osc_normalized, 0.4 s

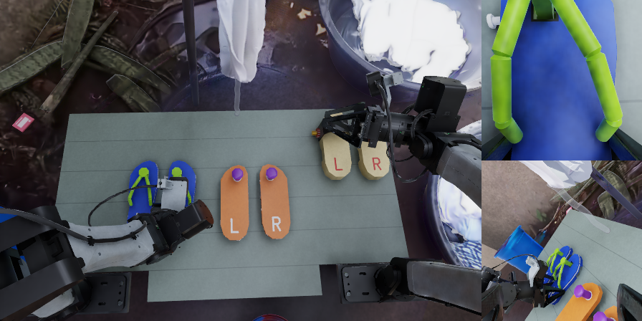R 320 -198 328, 29 94 -21, 57 -34 -75, 78. L 189 135 95, 49 -2 -87, -3 -100 1, 60. Camera 55 3 883, 31 -3 -95, -3 -100 2

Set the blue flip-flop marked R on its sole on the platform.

[0.000, 0.000, 0.000, 0.000, 0.000, 0.000, -0.59, 0.023, -0.040, 0.053, -0.048, -0.021, 0.004, -0.64]
